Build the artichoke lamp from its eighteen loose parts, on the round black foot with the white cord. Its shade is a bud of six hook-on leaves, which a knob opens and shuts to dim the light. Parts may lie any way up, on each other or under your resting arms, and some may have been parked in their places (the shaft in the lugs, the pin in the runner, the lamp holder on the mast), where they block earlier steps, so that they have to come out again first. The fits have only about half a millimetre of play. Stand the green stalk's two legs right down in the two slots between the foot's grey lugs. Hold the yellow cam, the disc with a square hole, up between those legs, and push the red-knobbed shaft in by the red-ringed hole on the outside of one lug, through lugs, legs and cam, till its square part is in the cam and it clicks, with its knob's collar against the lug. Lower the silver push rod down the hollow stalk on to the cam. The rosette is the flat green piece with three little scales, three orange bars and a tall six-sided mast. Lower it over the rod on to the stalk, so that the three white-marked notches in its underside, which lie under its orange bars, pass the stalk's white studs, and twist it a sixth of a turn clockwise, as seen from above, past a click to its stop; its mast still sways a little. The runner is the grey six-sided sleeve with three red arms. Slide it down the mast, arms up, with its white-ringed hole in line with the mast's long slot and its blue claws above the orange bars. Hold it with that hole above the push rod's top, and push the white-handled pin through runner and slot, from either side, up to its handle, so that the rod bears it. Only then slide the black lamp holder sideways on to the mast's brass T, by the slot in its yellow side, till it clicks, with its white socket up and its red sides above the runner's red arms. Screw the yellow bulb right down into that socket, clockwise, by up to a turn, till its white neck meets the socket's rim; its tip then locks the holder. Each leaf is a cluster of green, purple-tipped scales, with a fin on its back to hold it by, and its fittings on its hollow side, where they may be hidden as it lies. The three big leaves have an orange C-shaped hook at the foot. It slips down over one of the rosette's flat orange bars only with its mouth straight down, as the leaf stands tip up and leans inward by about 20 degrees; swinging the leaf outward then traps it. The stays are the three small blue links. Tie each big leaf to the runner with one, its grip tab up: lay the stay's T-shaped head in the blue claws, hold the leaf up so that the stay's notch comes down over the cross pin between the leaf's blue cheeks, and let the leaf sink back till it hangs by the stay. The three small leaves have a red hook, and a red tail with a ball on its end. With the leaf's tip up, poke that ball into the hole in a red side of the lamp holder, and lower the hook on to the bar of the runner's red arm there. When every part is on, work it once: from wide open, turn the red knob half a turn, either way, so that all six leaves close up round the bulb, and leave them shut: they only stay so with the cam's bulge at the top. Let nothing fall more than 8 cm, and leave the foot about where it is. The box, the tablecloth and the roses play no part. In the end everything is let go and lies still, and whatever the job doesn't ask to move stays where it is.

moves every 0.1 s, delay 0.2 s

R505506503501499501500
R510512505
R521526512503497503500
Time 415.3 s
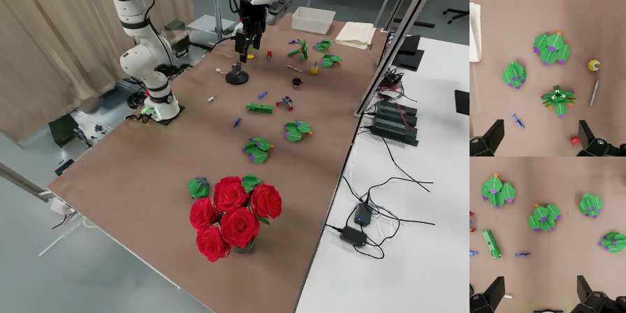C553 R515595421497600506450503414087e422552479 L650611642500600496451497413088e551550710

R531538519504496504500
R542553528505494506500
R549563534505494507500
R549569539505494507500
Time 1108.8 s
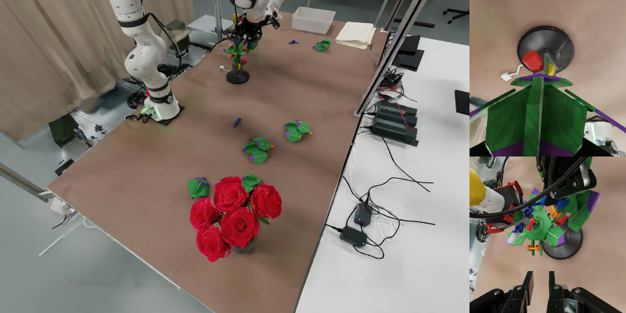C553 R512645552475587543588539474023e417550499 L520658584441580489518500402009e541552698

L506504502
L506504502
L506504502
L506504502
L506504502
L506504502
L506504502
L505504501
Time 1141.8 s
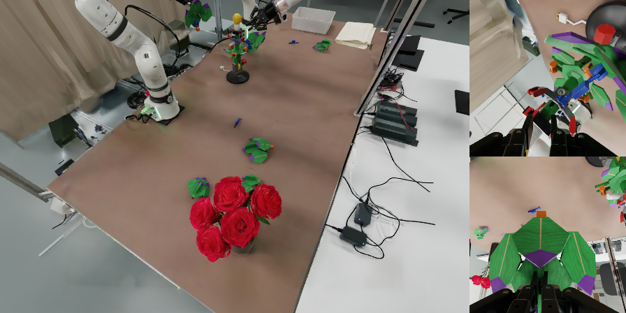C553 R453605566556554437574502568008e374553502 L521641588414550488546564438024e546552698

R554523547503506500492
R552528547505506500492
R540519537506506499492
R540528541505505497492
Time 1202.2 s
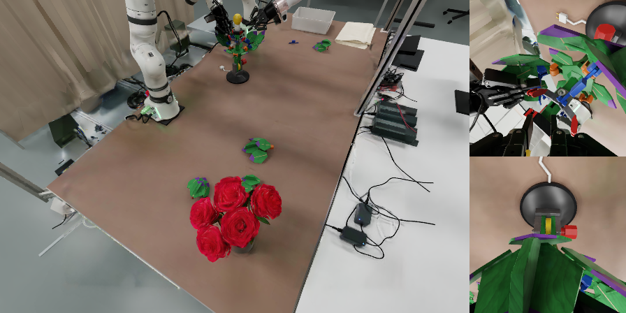C553 R495658591541578453574502568009e423556522 L521641588414550488546564438024e546552698

R503502505
R503502505
R503502505
R503502505
R503502505
R502502504
R501502503
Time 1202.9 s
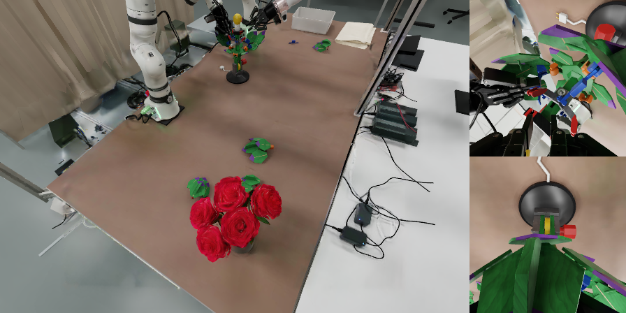C553 R495658592541578453574501567009e424557523 L521641588414550488546564438024e546552698

R500502502
R500502501
R500502501
R499502501
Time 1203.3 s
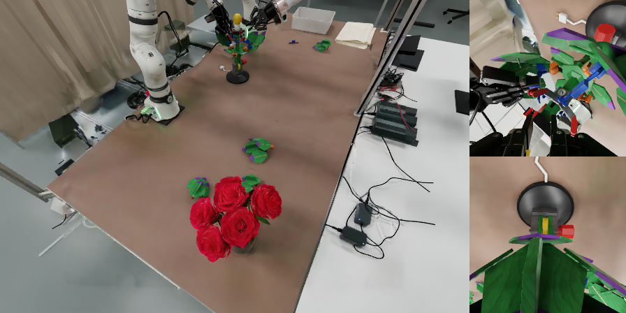C553 R495658593541578453574501567009e424557523 L521641588414550488546564438024e546552698

R499502501
R500502501
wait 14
R501500499502499502491
R501499498505498504491
R501499498504498504491
R499499496503498504491
R497498495502499504491
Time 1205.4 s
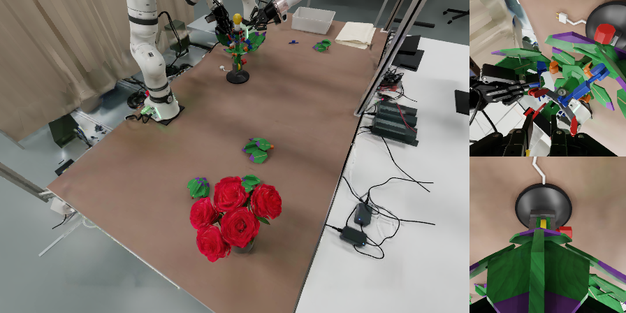C553 R496659594541579455574500567009e425557523 L521641588414550488546564438024e546552698

R497498495502499503491
R497498495502499503491
R497498495502499503491
R497498495502499503491
R497498495502499503491
R497498495502499503491
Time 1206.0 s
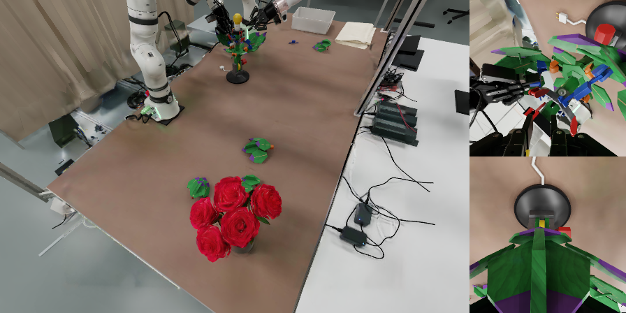C553 R496659594541579455574500568009e425557523 L521641588414550488546564438024e546552698

R497498495
R497498495
R496499495
R496499496
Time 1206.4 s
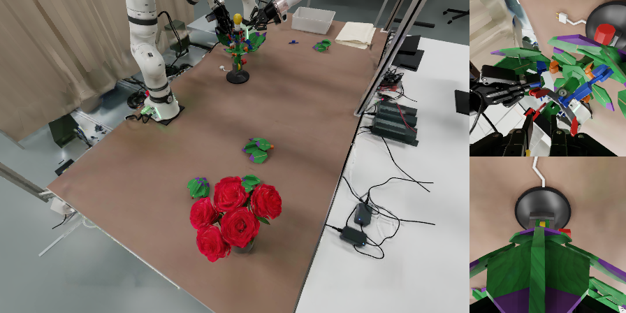C553 R497659593540581457573500568009e424556522 L521641588414550488546564438024e546552698

R497499496
R497499496
R497499496
R497499496
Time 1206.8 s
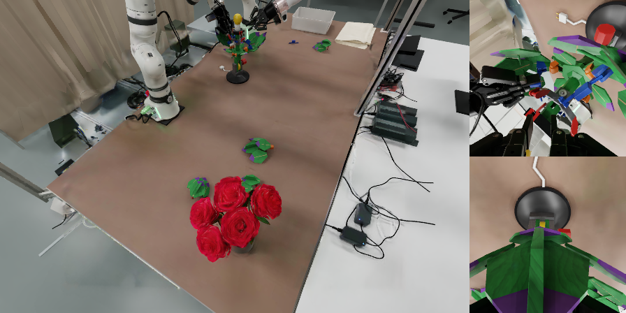C553 R496659593540581457573500569009e424556521 L521641588414550488546564438024e546552698

R497499496
R497499497
R497499498
R498500498
hold
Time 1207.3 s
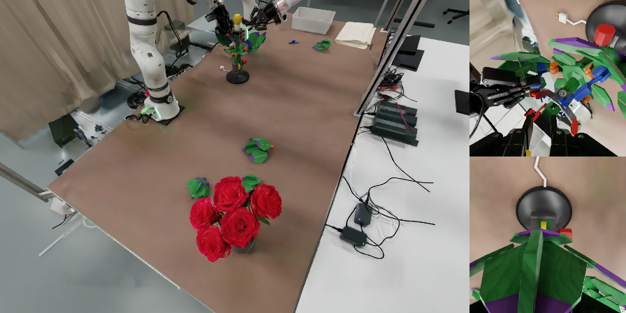C553 R496659592539581457573501568009e423556521 L521641588414550488546564438024e546552698

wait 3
R500499499501501501491
R501499499502502502491
R502499498503503502491
R503499498503504502491
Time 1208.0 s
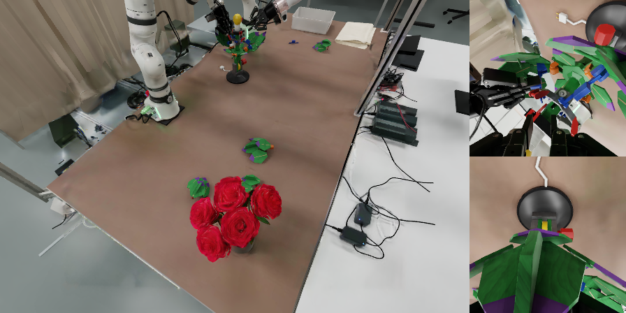C553 R496658592538582458574501568009e423556520 L521641588414550488546564438024e546552698

R503499499502503502491
R502499500
R502499501
R502500502
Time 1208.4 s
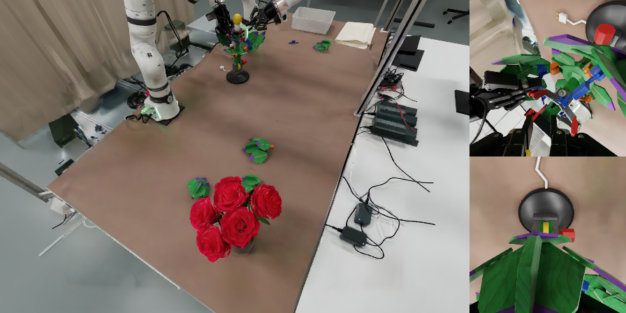C553 R496658591535584458575501566009e423555520 L521641588414550488546564438024e546552698

R502500502
R502500502
R502500502
R502500502
R502500502
R502500502
R502500502
R502500502
R502500502
R501500502
R501500502
R501500502
R500502502503498502491
R499504502506496504491
R498504501507497504491
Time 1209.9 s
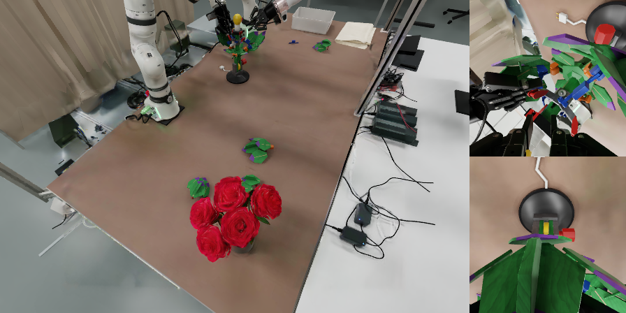C553 R496658591535584459576501565009e423555519 L521641588414550488546564438024e546552698

R498503498506498504491
R497503497505498502491
R497503497505498502491
R497503498503498501491
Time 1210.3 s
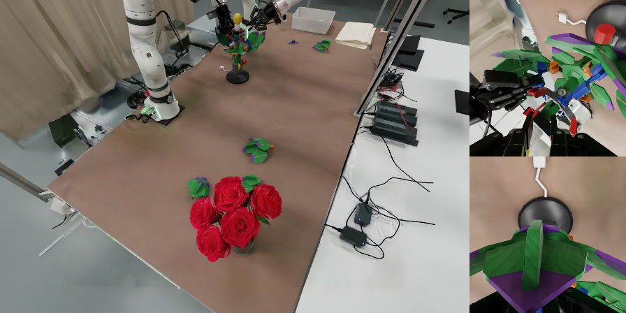C553 R496660593530589465575501567009e423555518 L521641588414550488546564438024e546552698

R497502497
R497501497
R497501497
R497501497
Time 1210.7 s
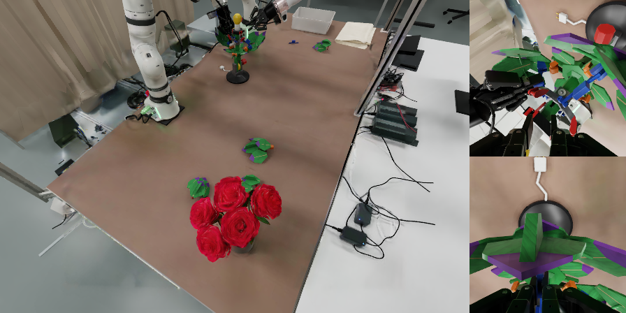C553 R496660593529589466574502567009e422555518 L521641588414550488546564438024e546552698

R497501497
R498500497
R498500497
R498500497
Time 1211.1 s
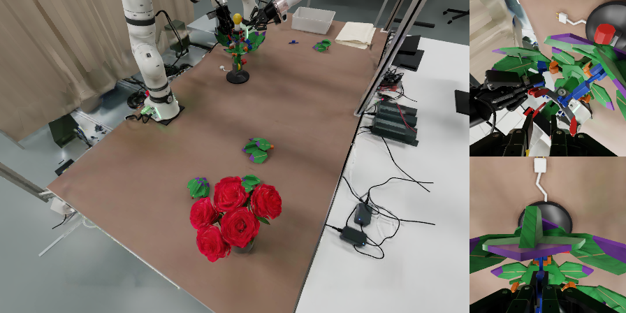C553 R496660593530590467573500568009e422554517 L521641588414550488546564438024e546552698

R499500498
R499500498
R499500498
R499500498
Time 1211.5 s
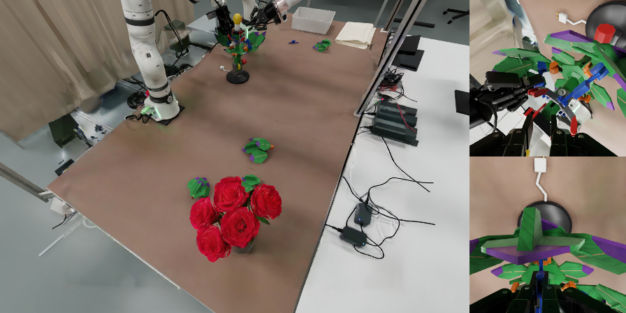C553 R496660592530590467573500568009e421554517 L521641588414550488546564438024e546552698

R499500498
R499500498
R499500498
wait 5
R499500500500500500514
R499500500500500500514
R499500500500500500514
hold
hold
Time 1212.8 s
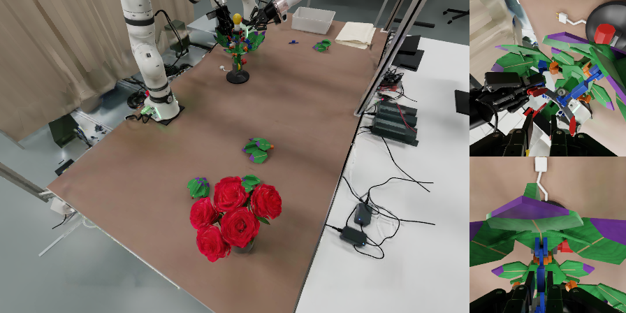C553 R496660591530590467574500568023e421554517 L521641588414550488546564438024e546552698

R499500502
R499500502
hold
hold
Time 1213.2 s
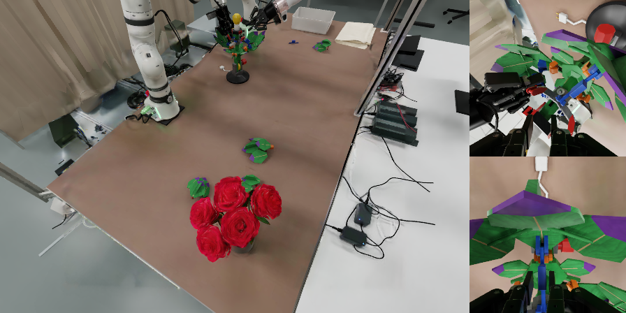C553 R495660592530590467573500568023e420554516 L521641588414550488546564438024e546552698

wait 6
R499495503
R497490504
R495485506
R495481507
R495480506
R495480506
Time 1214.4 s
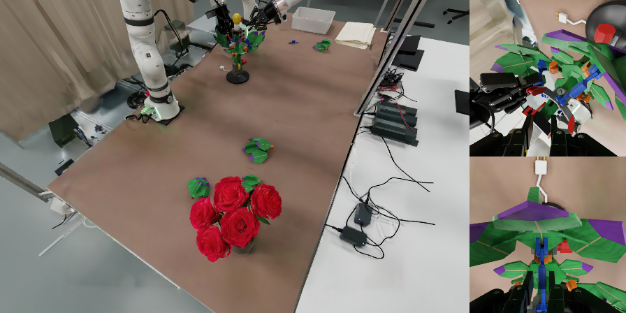C553 R494658593530590468573499568023e420553516 L521641588414550488546564438024e546552698

R495480505
R495481506
R496486504
R498491503
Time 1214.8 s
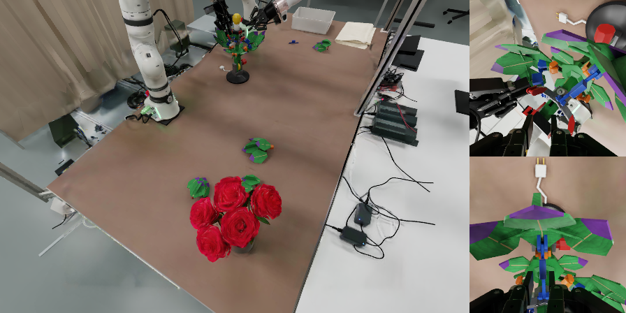C553 R493652595531590469573499568023e418553516 L521641588414550488546564438024e546552698

R499495501
R499497500
R499497500
R499497500
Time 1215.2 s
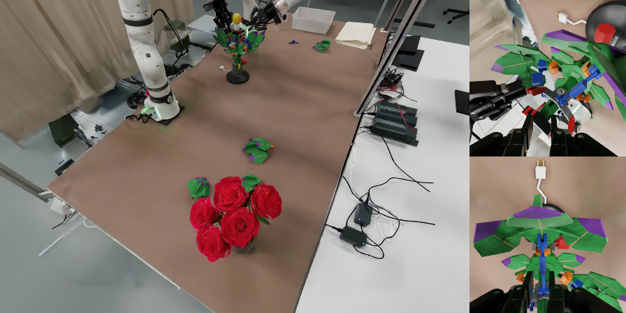C553 R492651596531590469573499568023e417553516 L521641588414550488546564438024e546552698

R499497500
R500497500
R500498501
R500499502
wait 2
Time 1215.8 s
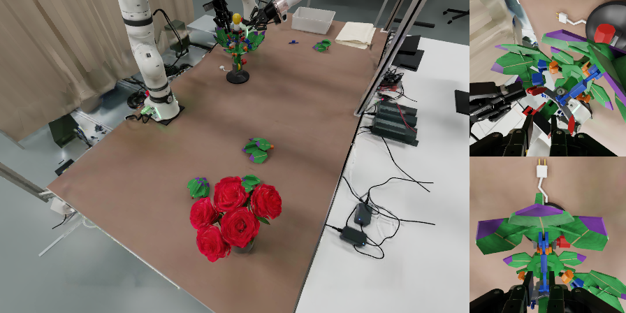C553 R492650595530590468573499568023e417553516 L521641588414550488546564438024e546552698

R500501502
R501501502
R501502501
R502502501
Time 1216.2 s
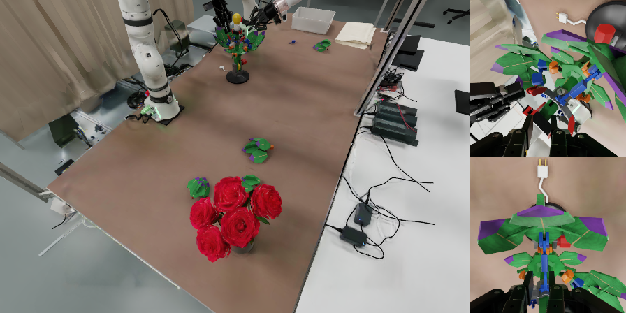C553 R492650595530590468573500568023e417553516 L521641588414550488546564438024e546552698

R502503501
R502503501
R498498496
R494493492499500500500
R483481480498500499500
R474470469498499498500
R461460453497499497500
R452455438497498495500
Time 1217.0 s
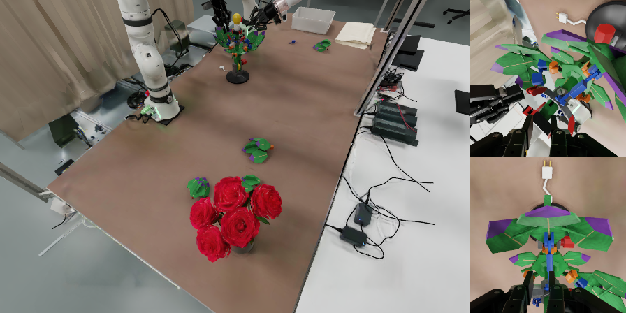C553 R488647593528590466574502568023e412551513 L521641588414550488546564438024e546552698

R447458428497499494500
R445464422498499494500
R446474420499500495500
R449482420501501496500
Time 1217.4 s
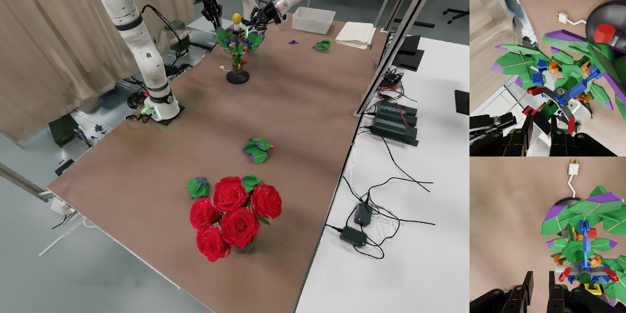C553 R473634579529589464573505569023e393549503 L521641588414550488546564438024e546552698

R457497421504504497500
R465509422506506498500
R500529435508513499500
R532545448509520499500
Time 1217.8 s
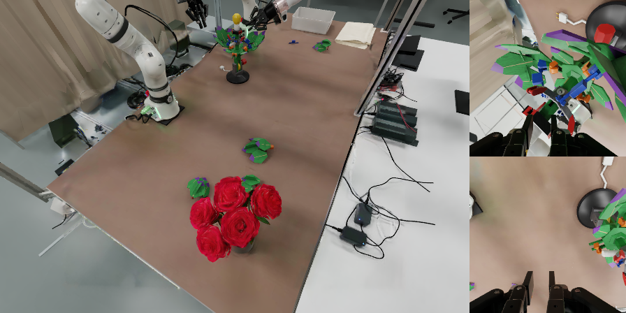C553 R457629558528589464575504566023e372553488 L521641588414550488546564438024e546552698

R559555461510524500500
R573561469510528501500
R577562469510529502500
R576562469510529502500
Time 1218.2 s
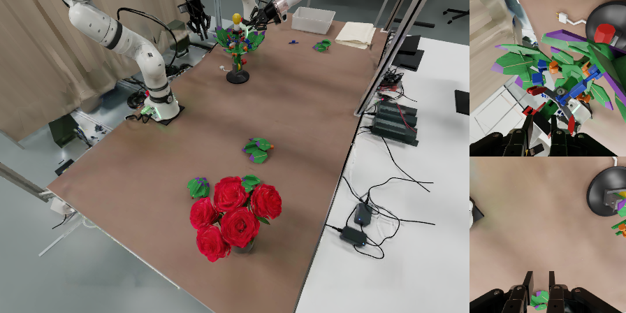C553 R467641544521592468586498551023e368555485 L521641588414550488546564438024e546552698

R573561464510530501500
R569560458510530500500
R565558451510530498500
R561556446510530497500
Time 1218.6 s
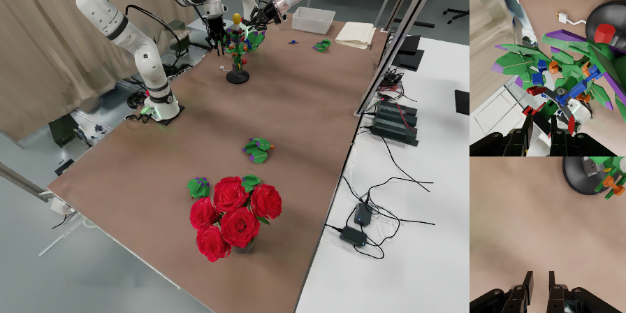C553 R488658533509597476597496523023e383550494 L521641588414550488546564438024e546552698

R556554440511531496507
R551553436512532496507
R545552432513534495507
R541551431514535494500
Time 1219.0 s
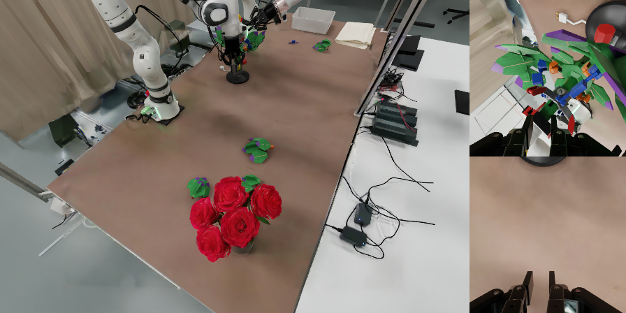C553 R506674513506599488599493487030e402548496 L521641588414550488546564438024e546552698

R535547428515537493500
R531545426515538492500
R526540421515538490500
R522536417514537489500
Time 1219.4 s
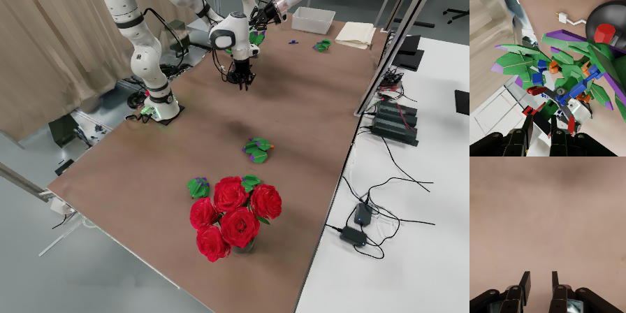C553 R516685493510600501588492453030e414549494 L521641588414550488546564438024e546552698

R516531412512537488500
R512527409511538488500
R507521409509537488500
R503518410508537488500
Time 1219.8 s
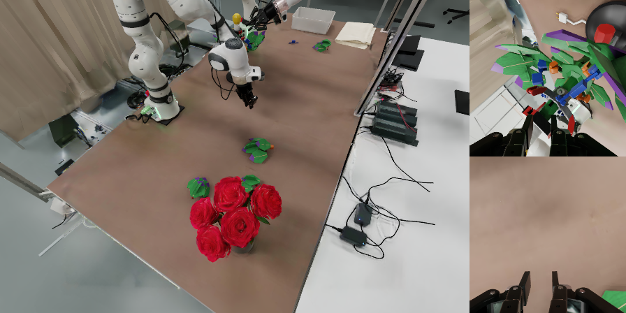C553 R521693468525596511561493421030e424552489 L521641588414550488546564438024e546552698

R498514416506533489500
R495511423505531490500
R492509433504527492500
R490508441503524494500
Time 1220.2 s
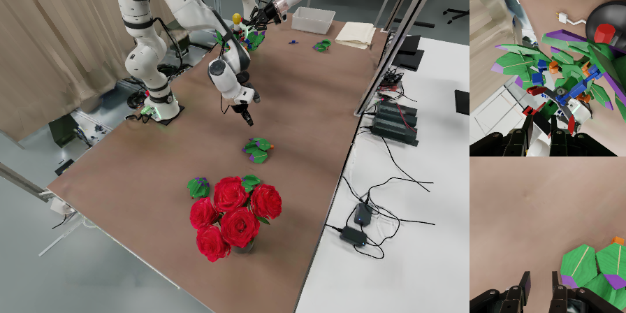C553 R520696440544590508524497403030e430554482 L521641588414550488546564438024e546552698

R490508453502519495500
R490508461502515496500
R490508470501512498500
R491508476501509499500
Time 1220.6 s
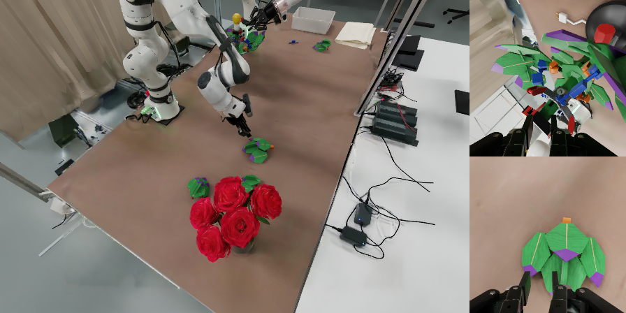C553 R518696426551586501504499400031e431555478 L521641588414550488546564438024e546552698

R493508484500506500500
R494509490500503501500
R494509494
R494509495
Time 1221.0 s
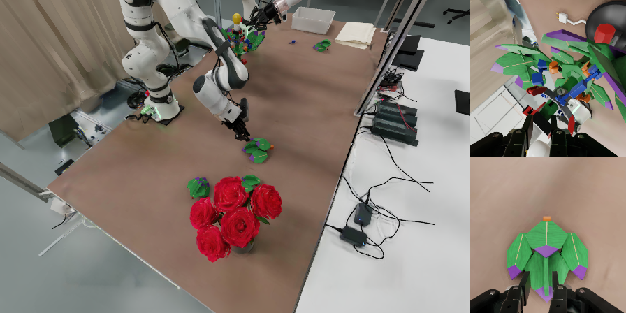C553 R517695422553585499498500400031e431556477 L521641588414550488546564438024e546552698

R494509495
R494509495
R494509495
R494509495
R495509496
R497507497
R499504498
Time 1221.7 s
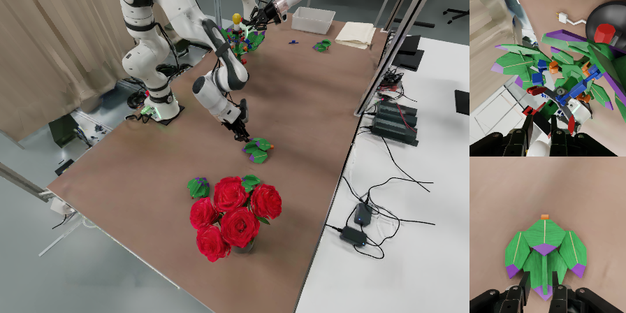C553 R516697421552585499498500400031e431556476 L521641588414550488546564438024e546552698

hold
hold
hold
hold
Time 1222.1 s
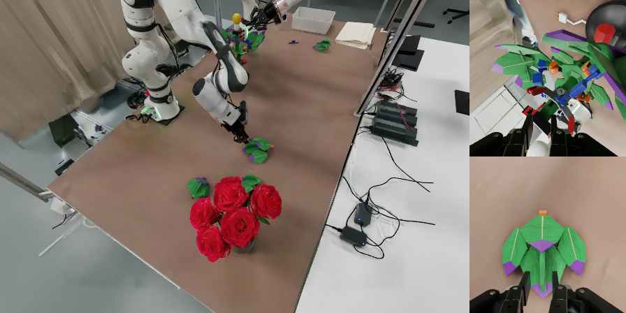C553 R516698421552586499498500400031e432557476 L521641588414550488546564438024e546552698

hold
R504506500
R508513500
R512519499
R513522498
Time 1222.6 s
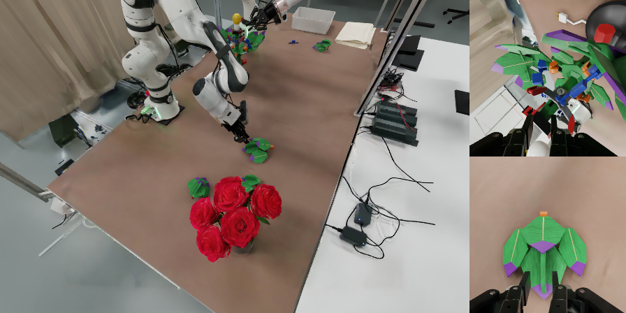C553 R517699421552585499498500400031e434558475 L521641588414550488546564438024e546552698

R511520497
R509517496
R508514496
R507510497
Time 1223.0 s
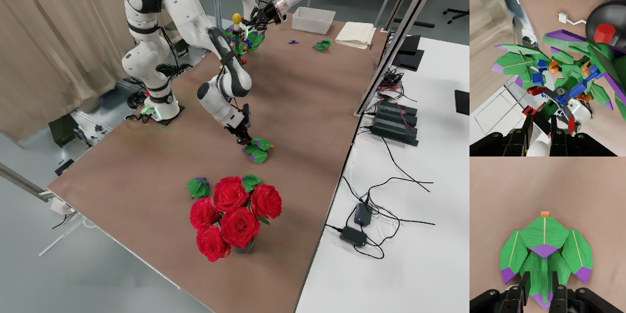C553 R520704422552585500498501400031e438560473 L521641588414550488546564438024e546552698

R504506497
R504506498
R504506498
R504507498
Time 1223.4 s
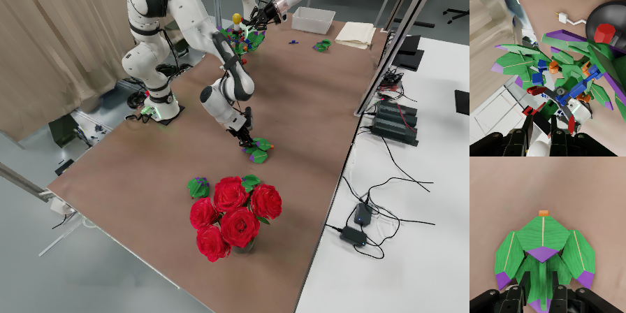C553 R522707421552585499498501400031e441563471 L521641588414550488546564438024e546552698

R504508498
R503506498
R502504498
R501502498
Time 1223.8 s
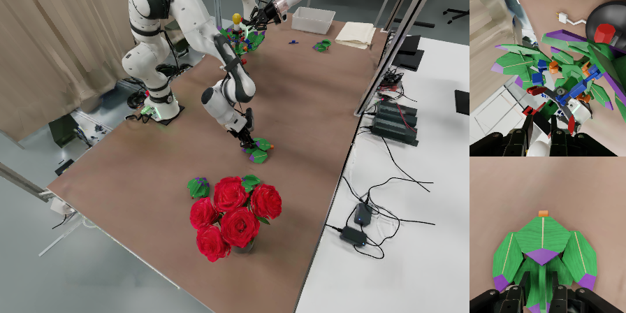C553 R523709421552585500498501400031e443564471 L521641588414550488546564438024e546552698

hold
hold
hold
hold
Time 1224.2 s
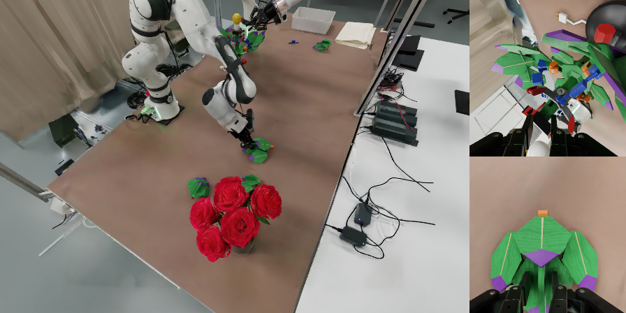C553 R523709421552586499498500400031e443564471 L521641588414550488546564438024e546552698

R499499499499501500470
R500500500500501500470
R500500500500500500471
R500500500500500500489
R500500501500500500492
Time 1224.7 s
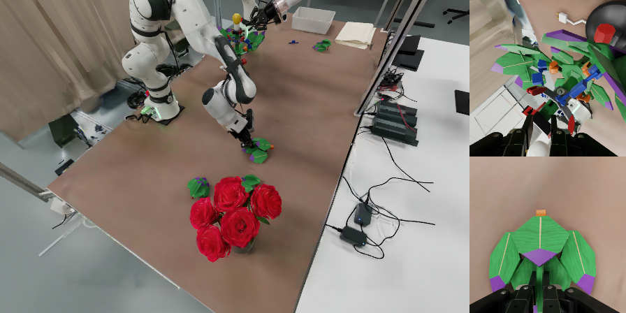C553 R523709420552585498497500400008e443564471 L521641588414550488546564438024e546552698

R500500501500500500492
R500500501500500500492
hold
hold
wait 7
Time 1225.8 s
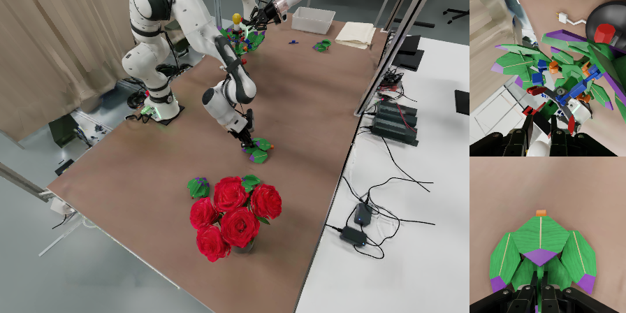C553 R523709421552585499497500400008e443564471 L521641588414550488546564438024e546552698

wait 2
R499492499 L500500500497502500500
R499484499 L501500500494504500500
R504470508503503499492 L501499501490506500500
R508456519507506498492 L501499501488507500500
R516445542515512497492 L501498502483510500500
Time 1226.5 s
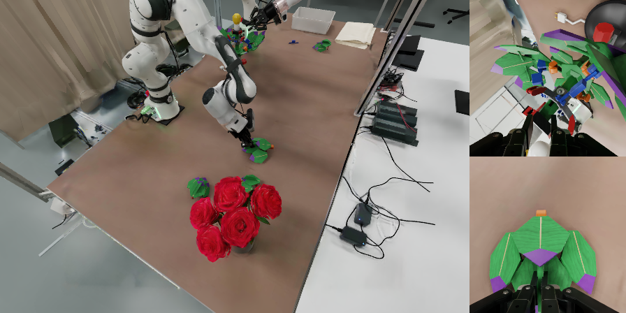C553 R524707421552585498495501400008e442563472 L521641588414550488545560433024e546552698

R519441563522516495492 L501498502479512501500
R518442580527518496492 L502497503474515501500
R513445588530518497492 L502496504471516502500
R507448589532518499492 L502496503468517502500
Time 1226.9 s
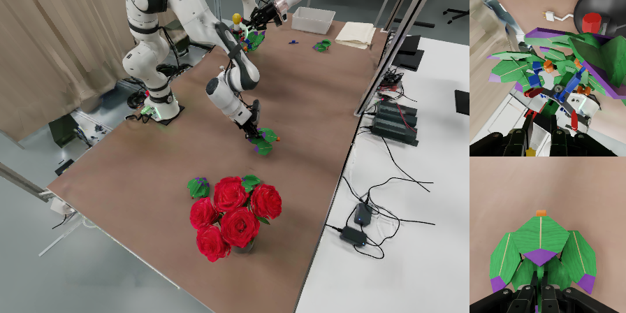C553 R534694436557582506478522405008e436558478 L521641588414549488536542417024e546552698

R502450588533518501492 L502495503467517503500
R495452587534517503492 L502494502466516503500
R491453587534517505492 L501494502466516503500
R485454588534516507492 L501494502467515502500
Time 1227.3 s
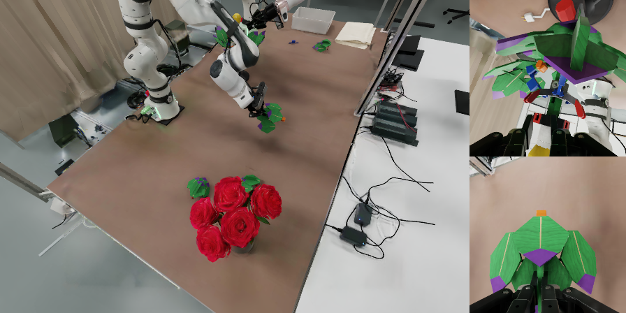C553 R540681462560577521460552424008e426553486 L521641589412546488519512403024e547553697

R481455588534515509492 L501494502468514502500
R475456588534514512492 L501493502469513502500
R470457586534514514492 L501493502471512502500
R464459584533513517492 L501494502473511503500
